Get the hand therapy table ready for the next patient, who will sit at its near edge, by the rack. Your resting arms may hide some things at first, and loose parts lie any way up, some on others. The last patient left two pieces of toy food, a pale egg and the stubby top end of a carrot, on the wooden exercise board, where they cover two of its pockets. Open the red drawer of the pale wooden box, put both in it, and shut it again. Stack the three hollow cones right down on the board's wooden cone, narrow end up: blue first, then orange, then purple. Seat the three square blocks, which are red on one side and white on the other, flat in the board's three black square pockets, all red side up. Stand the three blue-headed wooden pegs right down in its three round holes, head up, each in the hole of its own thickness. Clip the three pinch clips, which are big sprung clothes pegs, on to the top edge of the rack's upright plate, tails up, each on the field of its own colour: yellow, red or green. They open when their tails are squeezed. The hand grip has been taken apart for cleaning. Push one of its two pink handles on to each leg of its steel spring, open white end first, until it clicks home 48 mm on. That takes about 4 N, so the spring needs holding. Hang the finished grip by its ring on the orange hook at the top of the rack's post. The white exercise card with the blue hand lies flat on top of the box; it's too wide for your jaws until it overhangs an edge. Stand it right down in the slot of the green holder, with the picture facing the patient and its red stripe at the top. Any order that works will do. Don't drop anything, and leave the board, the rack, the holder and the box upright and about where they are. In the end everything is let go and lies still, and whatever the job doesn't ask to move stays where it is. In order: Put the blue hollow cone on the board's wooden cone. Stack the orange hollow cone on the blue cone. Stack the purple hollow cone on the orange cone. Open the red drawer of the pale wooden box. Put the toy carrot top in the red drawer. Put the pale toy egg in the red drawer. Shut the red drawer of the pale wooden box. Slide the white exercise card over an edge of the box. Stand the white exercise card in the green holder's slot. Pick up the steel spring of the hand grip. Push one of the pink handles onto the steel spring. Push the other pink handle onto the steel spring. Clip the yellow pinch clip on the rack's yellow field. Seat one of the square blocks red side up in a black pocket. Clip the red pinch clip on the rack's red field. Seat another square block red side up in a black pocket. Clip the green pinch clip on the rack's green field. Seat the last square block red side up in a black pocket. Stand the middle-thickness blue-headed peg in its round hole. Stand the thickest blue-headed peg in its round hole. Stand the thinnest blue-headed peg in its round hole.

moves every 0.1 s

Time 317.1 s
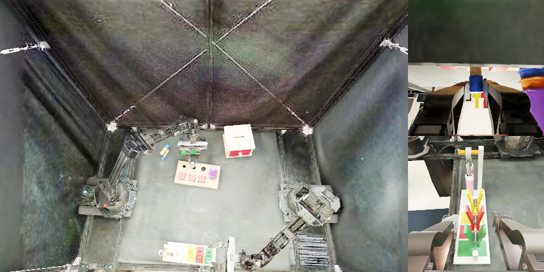C563 R497772247414551509511500599046 L479788353498567426400499502020

L502493501
L502495501
L501497500
hold
hold
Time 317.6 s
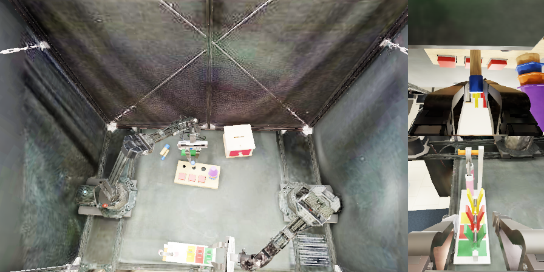C563 R497772247414551509511500599046 L480787353499568427400500502020

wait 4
L500503500498500500490
L500507500496500499490
L499509499495500499490
L499513500495500499490
L497516501494500500490
L497514502495499501490
